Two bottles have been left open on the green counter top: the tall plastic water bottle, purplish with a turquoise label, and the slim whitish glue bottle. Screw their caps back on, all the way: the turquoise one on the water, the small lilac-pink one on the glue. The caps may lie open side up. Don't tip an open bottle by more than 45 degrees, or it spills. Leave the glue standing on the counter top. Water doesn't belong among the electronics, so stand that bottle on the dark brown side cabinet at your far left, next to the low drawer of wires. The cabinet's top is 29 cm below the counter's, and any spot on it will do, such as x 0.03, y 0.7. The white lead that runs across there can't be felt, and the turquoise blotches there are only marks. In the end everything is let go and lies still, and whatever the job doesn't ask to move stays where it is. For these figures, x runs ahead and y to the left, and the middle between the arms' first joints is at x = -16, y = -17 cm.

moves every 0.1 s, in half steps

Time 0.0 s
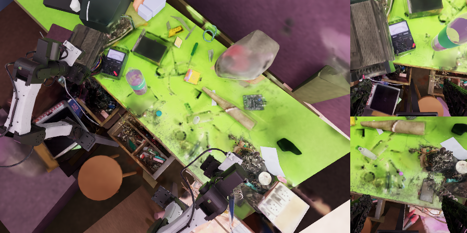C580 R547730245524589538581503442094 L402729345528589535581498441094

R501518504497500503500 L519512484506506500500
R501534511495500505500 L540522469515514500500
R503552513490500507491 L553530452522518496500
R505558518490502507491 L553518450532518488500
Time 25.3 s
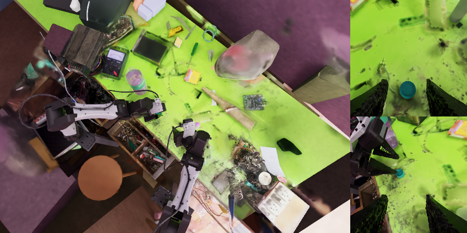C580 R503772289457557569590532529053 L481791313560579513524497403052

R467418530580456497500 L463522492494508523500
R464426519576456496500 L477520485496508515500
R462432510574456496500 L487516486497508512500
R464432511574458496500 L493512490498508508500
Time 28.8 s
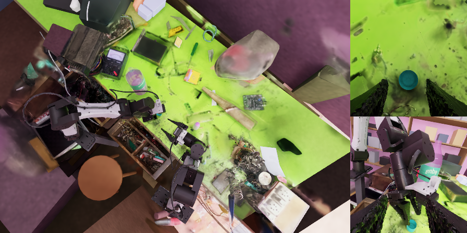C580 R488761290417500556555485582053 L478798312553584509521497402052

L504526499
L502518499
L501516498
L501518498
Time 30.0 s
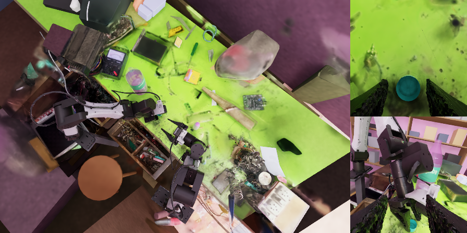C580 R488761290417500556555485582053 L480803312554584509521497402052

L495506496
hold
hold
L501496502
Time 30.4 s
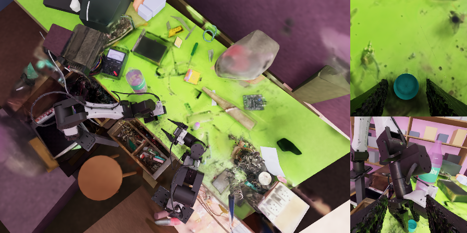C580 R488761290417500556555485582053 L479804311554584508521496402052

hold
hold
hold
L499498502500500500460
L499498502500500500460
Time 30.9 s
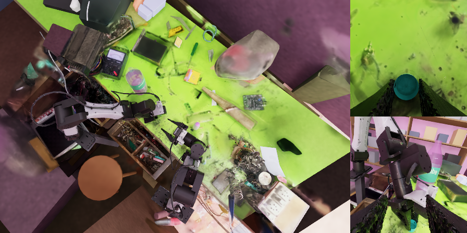C580 R488761290417500556555485582053 L479804311554584508521496402031

L499498502500500500467
L499500502500500500472
L499498502500500500472
L500498500500500500472
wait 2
L498474499
L494448498
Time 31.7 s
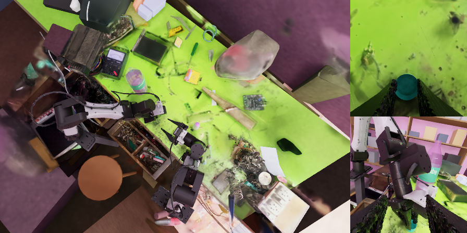C580 R488760290417500556555485582053 L479804311554584508521496402029

L494424498492494492490
L501402498483488481490
R493496504502500499500 L507398496476484468490
R487492511504498499500 L506414493468482464490
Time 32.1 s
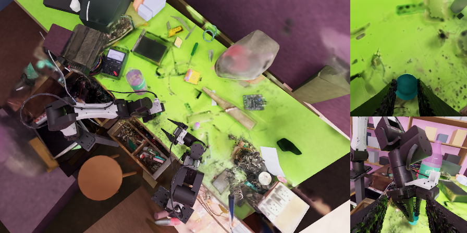C580 R488760290417500556555484582053 L479793311560580507526489404029

R476486518507498498500 L500434492462482465490
R474482526509498496500 L503442488461484462490
R474476532514498496500 L510432488460486458490
R475468537516500494500 L512420487460488451490
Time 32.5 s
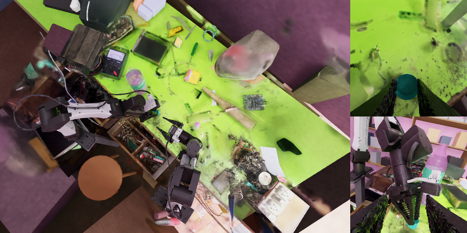C580 R482759292415499553553481583053 L477790309569573501533469411029

R486474529512502495500 L512412487460488449490
R497482520507502496500 L510408486460490449490
R506488514505502497500 L506408485460494449490
R507490512 L502406484460496449490
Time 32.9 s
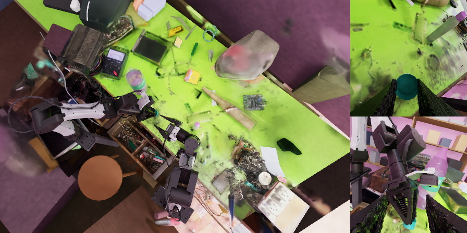C580 R480758294415499553552479583053 L476784306580559494533448421029

R507490512 L500408484460496449490
R507488512506502500500 L502408484461494448490
R506490510 L506408485463492448490
R505496505 L509408490463490446490
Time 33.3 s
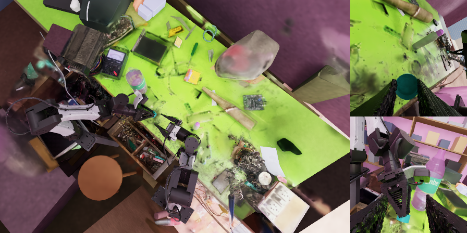C580 R481756295416498554553477582053 L475780304588545490528430434029

L508404492465490447490
L506402493466488445490
L504402493465488447490
R500504500 L503404490465490447490
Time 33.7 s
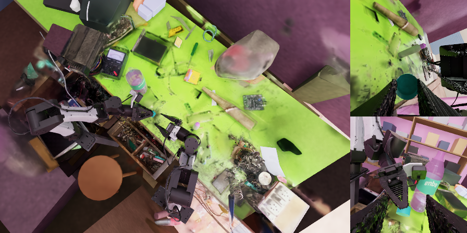C580 R481755296416498554553475581053 L475774302596527492520415451029

R499506502 L504418495476492458490
R499508502 L504428495478492461490
R499508502 L503442497479490465490
R502506501 L501452496480490467490
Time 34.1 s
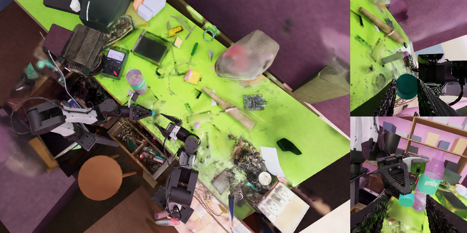C580 R481756296416498554553476582053 L476765301599508494506407465029

L499456498481490472490
L496452499483492470490
L494452500483492470490
L494458500483492472490
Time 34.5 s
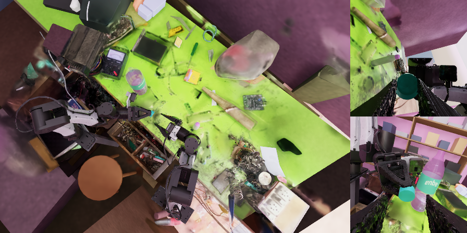C580 R481756296416498554553476582053 L476761300600498498498403474029

L496466499487494478490
L498468501492496483490
L498474501497498487490
L498480501501498490490
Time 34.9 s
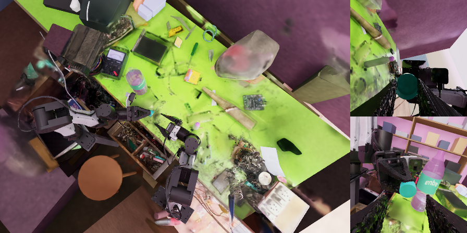C580 R481756296416498554553476582053 L476759300600493500494403479029

L498484499500498492490
L498488499502498494490
L498492499
L500494500
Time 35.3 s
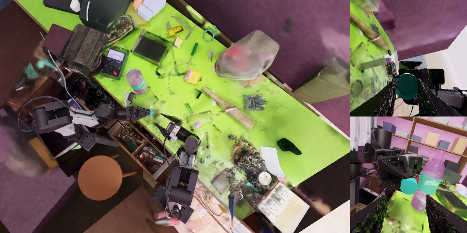C580 R481756296416498554553476582053 L476757300600491501491403478029

hold
hold
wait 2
R492502508500500500492
R483504516500500500492
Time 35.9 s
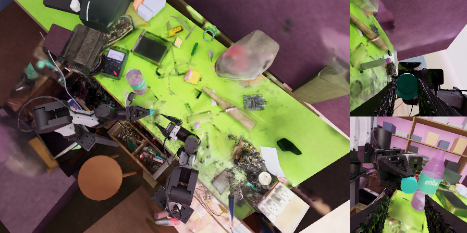C580 R481756296416498554553476582047 L476757300600490501490403478029

R477504525
R471502529
R474502528
R483504522
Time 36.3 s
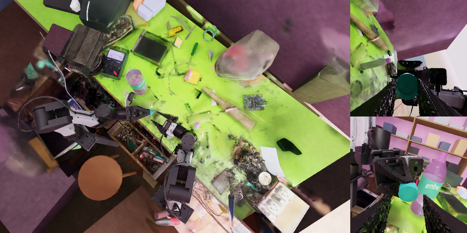C580 R477756299415497553552475582045 L476757300600490501490403478029

R486506519
R487506517
R484506519
R483506518
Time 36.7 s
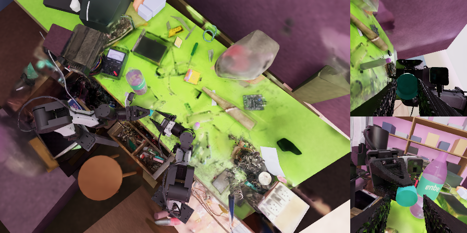C580 R475756301416497554553475581045 L476757300600490501490403478029

R483506518
R486506513
R491506510
R496504507
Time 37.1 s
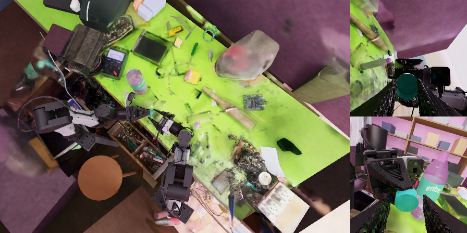C580 R473756302416497554553476581045 L476757300600490501491403478029

R496504507
R496504505
R496502505
R497502503
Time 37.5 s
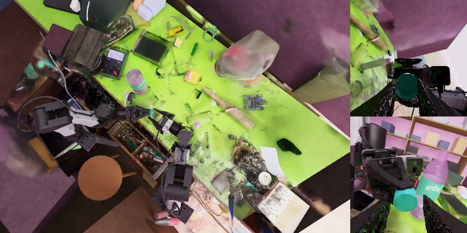C580 R473756303416497554553476581045 L476757300600490501491403478029

R497502503
hold
hold
hold
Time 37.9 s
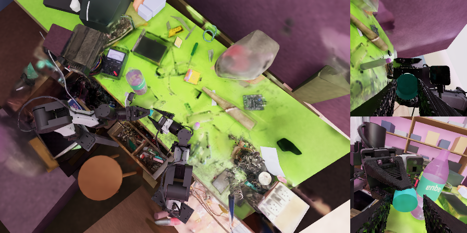C580 R473757303416498554553477581045 L476757300600490501491403478029

hold
R501498498500500500460
R501498498500500500460
R502498501500500500473
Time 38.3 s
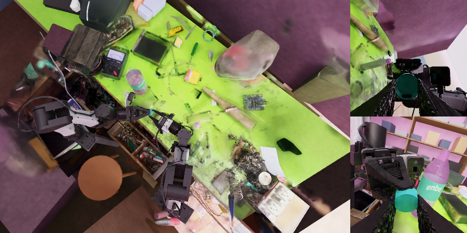C580 R472757303416498554553477582029 L476757300600490501491403478029

R502498501500500500473
R502498501500500500473
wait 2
L501500498500500500524
L501500498500500500524
L501500498500500500521
hold
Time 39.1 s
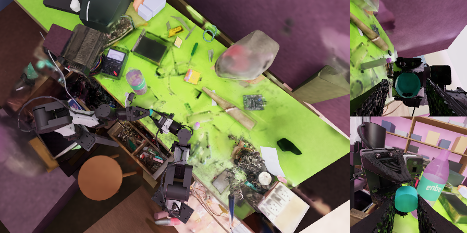C580 R472757303416498554553477582029 L476757300600491501491403478051

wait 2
R515498498501502496490 L475498508
R531496500502504494490 L452500516502498501500
R533488524499510487490 L439502527515492504500
R531474544501512480490 L436502536526486509500
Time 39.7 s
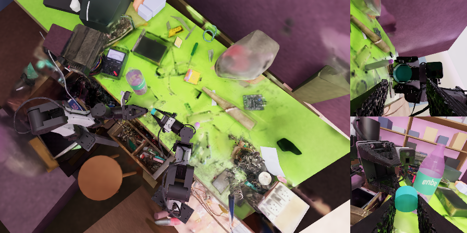C580 R476758306418501557555477580029 L470757303599491504492404475051

R519462551502512471490 L448508537537484516508
R513460549501514467490 L455520535540484521508
R507474533494512463490 L457532534540484528509
R504486522488510459490 L458544532539484532505
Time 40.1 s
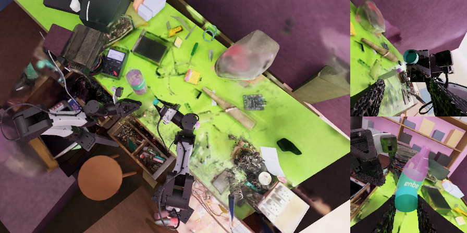C580 R480751314422510562556467576029 L465755309599493511499409458061

R494490500485504456490 L457546529540484534506
R488486482484500454490 L457546529540482534500
R487482459484494452490 L456548531540482536506
R485478442485490450490 L455550533538482535505
